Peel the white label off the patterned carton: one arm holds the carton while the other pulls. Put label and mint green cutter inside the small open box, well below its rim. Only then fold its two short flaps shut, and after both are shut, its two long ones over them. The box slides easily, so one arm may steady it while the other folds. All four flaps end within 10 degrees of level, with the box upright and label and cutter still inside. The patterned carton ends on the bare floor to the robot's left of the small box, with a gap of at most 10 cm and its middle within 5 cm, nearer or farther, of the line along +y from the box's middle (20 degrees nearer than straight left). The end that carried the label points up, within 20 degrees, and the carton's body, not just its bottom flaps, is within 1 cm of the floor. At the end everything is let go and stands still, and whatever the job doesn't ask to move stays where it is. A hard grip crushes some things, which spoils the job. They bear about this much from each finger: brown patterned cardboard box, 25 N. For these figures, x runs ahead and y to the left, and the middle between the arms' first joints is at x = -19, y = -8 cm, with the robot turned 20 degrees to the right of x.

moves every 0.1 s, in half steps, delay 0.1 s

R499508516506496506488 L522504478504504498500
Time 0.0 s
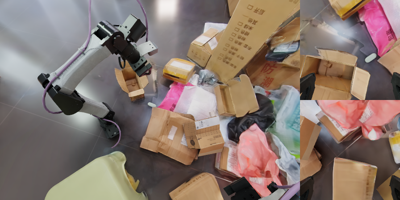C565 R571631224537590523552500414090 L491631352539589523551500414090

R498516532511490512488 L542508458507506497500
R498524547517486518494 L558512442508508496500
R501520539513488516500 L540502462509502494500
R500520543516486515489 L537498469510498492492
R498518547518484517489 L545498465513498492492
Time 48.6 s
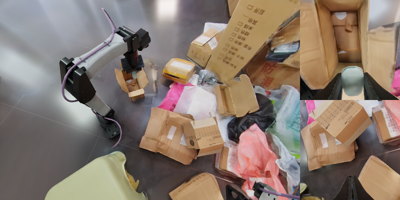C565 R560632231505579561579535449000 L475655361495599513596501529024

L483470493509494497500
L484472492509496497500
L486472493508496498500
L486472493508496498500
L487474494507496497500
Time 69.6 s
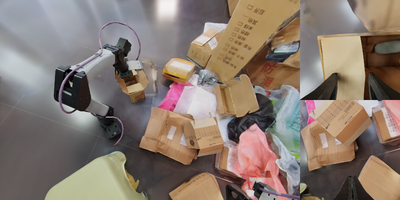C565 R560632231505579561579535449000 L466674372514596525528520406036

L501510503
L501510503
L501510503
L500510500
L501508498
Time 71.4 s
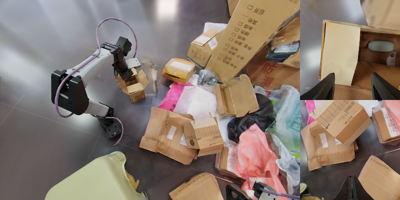C565 R560632231505579561579535449000 L465668367509596527557517420045

L475450491516438494505
L475450491516438494500
L472454491516438494500
L472456491515438496500
L473458494517436497506
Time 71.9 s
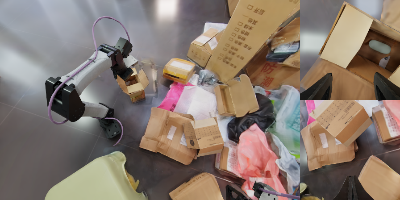C565 R560632231505579561579535449000 L462664364501595531581517444050

L473458494518436495506
L473458497518436495506
L473458497521436494500
L475460498521438494505
L475458498521438494500
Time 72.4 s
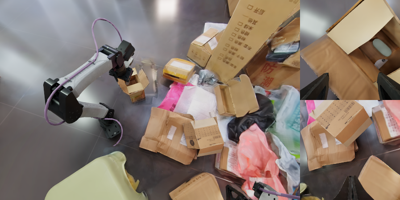C565 R560632231505579561579535449000 L459664360491595531596517476059

L474460499522436496505
L474460499522436496500
L474462502522436496500
L476462503522436496500
L478464504522438496506
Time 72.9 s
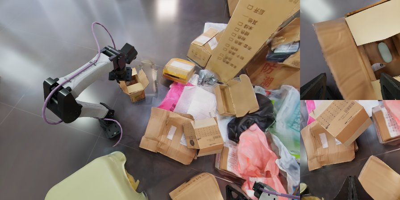C565 R560632231505579561579535449000 L457664358482594530598515513064

L479466503522440496506
L479482506521452497500
L481498507517462499500
L483522508516476501492
L486540510513486502492
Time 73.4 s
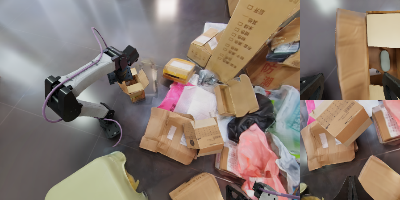C565 R560632231505579561579535449000 L455668355476593527592513536063

L493522517515494503486
L502494526517496499490
L507474529519498501480
L505470525515498503485
L506464523515500503481
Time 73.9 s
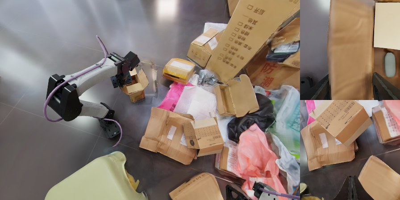C565 R560632231505579561579535449000 L456672356476593528592512538036

L506458523513498502488
L509460523512500503485
L510464521509500504492
L514466522512500503488
L513466523512500503493
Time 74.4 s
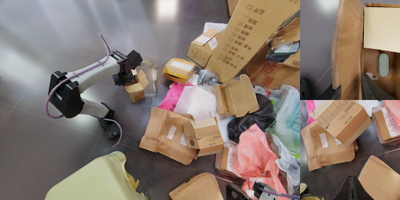C565 R560632231505579561579535449000 L458671357476593528592512538016

L515466524513500502492
L516464527513498502500
L506464521508498513500
L496462517505500525500
L493464514501500532500
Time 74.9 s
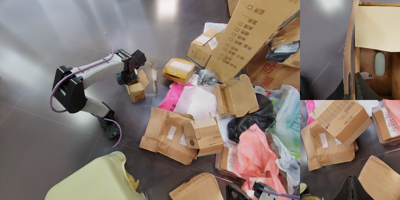C565 R560632231505579561579535449000 L462671358470592526591519537005

L490464515500500533500
L498466518502500530500
L504468522504500527500
L501468517507500519500
L492466512507500514500
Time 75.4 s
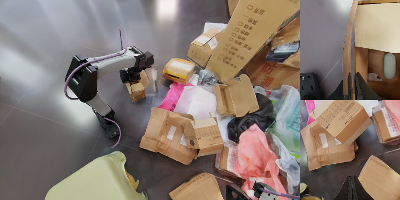C565 R560632231505579561579535449000 L463672359456588520587535535005

L496456514510500507505
L502446518511502505505
L513446523512502503516
L518450524512502503514
L523462527512502501517
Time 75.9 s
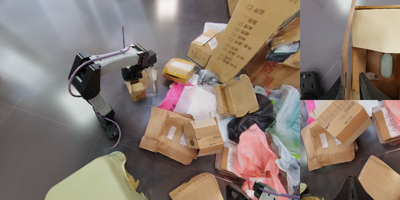C565 R560632231505579561579535449000 L466669361457588521587534536022

L529470532515500496510
L536482533518500488509
L540490534520500480505
L532490531519500482500
L528496526519500479500
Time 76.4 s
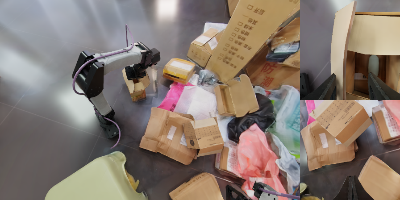C565 R560632231505579561579535449000 L472670364462589525589527538036

L523500520516502479500
L521500519517502478500
L513490516517502482500
L507484514515502484500
L501484510513502487500
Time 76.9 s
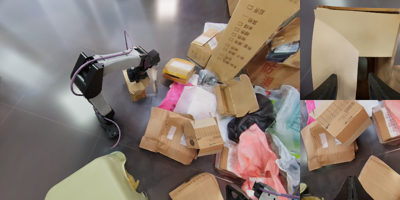C565 R560632231505579561579535449000 L474674365470591529590518539036

L497488508511502491500
L497494505508502491500
L497496505506502494500
L497496505
L497496505
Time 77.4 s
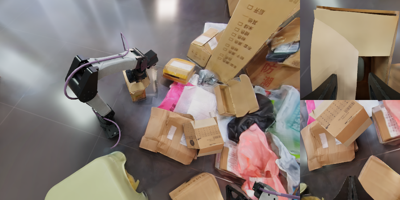C565 R560632231505579561579535449000 L474674365474591533591512539036

L495496504
L495496504
L495496504
L495496504
L495496504
L495496504
L495496504
L495496504
L496496502
L495496504
L495496504
L505460503496502495500
L512424503493502493500
L536406504484504480513
L552402505477506473513
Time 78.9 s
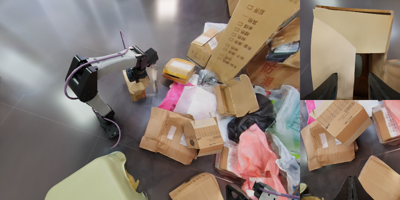C565 R560632231505579561579535449000 L477668366479593530592508539042

L550428500469508470517
L549450494465510470510
L547474490463510468515
L548484493466510468510
L537504495476510472500
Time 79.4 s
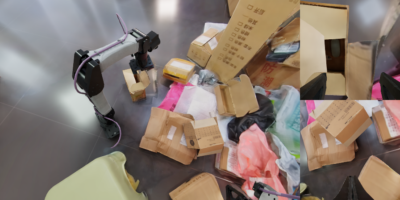C565 R560632231505579561579535449000 L488662367499600509593497537068

L527516499486508478500
L518528502496508485493
L512542508501506491493
L504526512506504494486
L502504516509502494490
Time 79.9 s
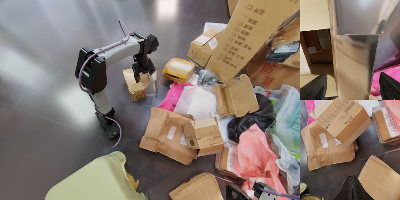C565 R560632231505579561579535449000 L490672364506600498594495535057

L499482519511502495480
L493472517511502495484
L487466513509502497481
L484460509509502497489
L479460506509502497486
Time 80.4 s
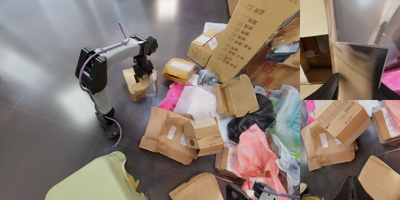C565 R560632231505579561579535449000 L490672365508600500594493534027

L474464502508500498491
L471468500507500500488
L469470496507502500493
L469472496507502500493
L466472497508502498500
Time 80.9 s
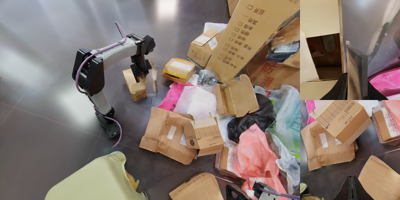C565 R560632231505579561579535449000 L486671364508600500593493535007

L481470504513504484500
L496468509517504471500
L501466513520504463500
L503466514523504462500
L503466514523504462500
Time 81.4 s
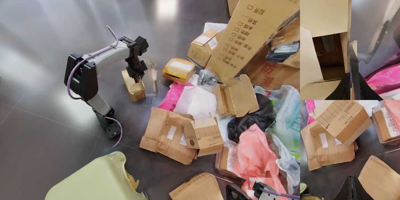C565 R560632231505579561579535449000 L484671363523597503591478536006

L503468514524506463500
L493472510522504467500
L484478506520502473500
L486478503515502484500
L490480501510504492500
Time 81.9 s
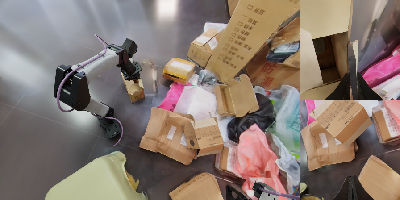C565 R560632231505579561579535449000 L481671361538592509585461535006

L489470502509504497505
L486460503509504497505
L473458501510502499516
L466458501511502502514
L457466500511502512516
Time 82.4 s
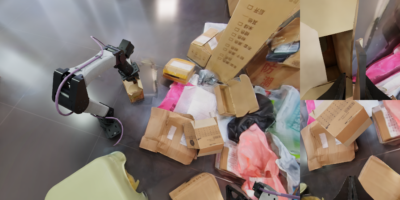C565 R560632231505579561579535449000 L478670360538592508585462536023

L452474500509502523509
L452484500504504534509
L453488502502504544500
L464488507503502535500
L468492508501504539500
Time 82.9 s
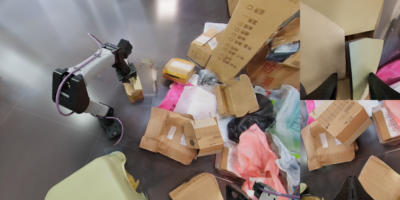C565 R560632231505579561579535449000 L473672359523597503591477535036

L471492507500502540500
L476488511500502536500
L482488512503500528500
L487488513503498524500
L491492513503498524500
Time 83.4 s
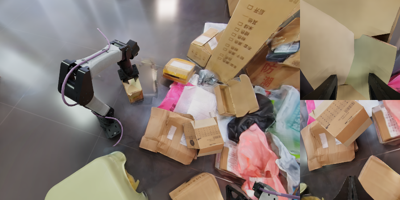C565 R560632231505579561579535449000 L472673358507600498594494534036

L493498514501498524500
L491500513502498523500
L486500510502498518500
L481500507503498517500
L480500508503500514500
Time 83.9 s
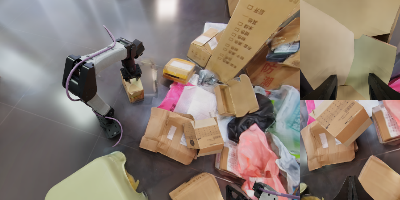C565 R560632231505579561579535449000 L473673359502600497594499534036

L480500508503500514500
L480500508503500514500
L480500508503500514500
L480500508503500514500
L480500508503500514500
L478500507503500514500
L478500507503500514500
L481500507503500514500
L481500507503500514500
L478500507503500514500
L491476503502500508500
L502450497501502503500
L525444483497508491500
L552442469496516478500
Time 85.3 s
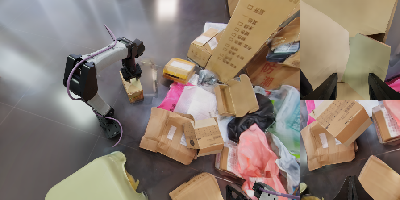C565 R560632231505579561579535449000 L476670358503600494595499532036

L569454457495520468500
L576460450494524462500
L559462465498518467500
L563464467499520466500
L568468463497522462500
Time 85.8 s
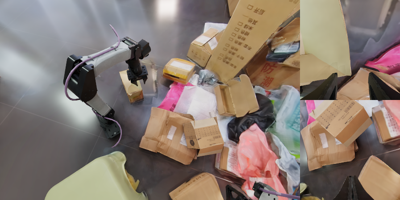C565 R560632231505579561579535449000 L486668350517598486596486524036

L558470471500520467500
L564468468498520463500
L571464465499522458500
L562466472503520463500
L567464468500520460500
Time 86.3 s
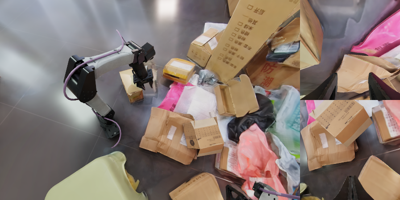C565 R560632231505579561579535449000 L498668342532592476595471514036

L575462466500522457500
L564462473501518462500
L570462470500520460500
L576462469498522456500
L564466473499520461500
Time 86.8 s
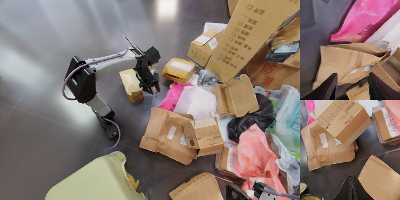C565 R560632231505579561579535449000 L509667335545584468589455506036

L571466468499520458505
L580468467497522457505
L568470473498518463500
L575466470496520459500
L580464469494520455500
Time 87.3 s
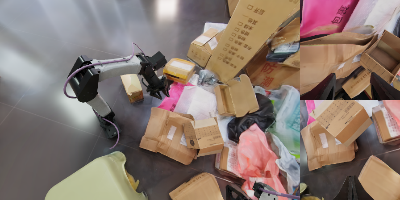C565 R560632231505579561579535449000 L519667328554573458580440499041

L570464474497518462500
L576464469494518458500
L580460467495520453500
L569460472496516459500
L576460469495520456500
